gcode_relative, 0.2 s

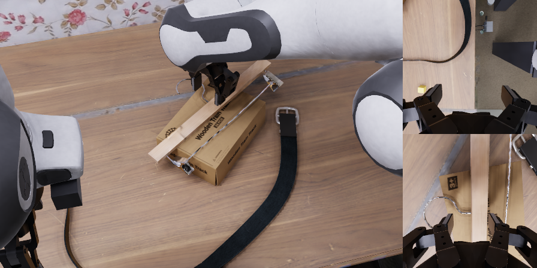R 681 -63 110, 0 -1 -100, -83 -56 0, 52. L 328 249 305, 0 1 -100, -100 2 0, 85. Camera 20 115 871, 58 -14 -80, -24 -97 0

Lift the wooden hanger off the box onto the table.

T1 G91 G1 X-4.7 Y2.8 Z-1.9 A0.0 B0.0 C0.0 S52.4
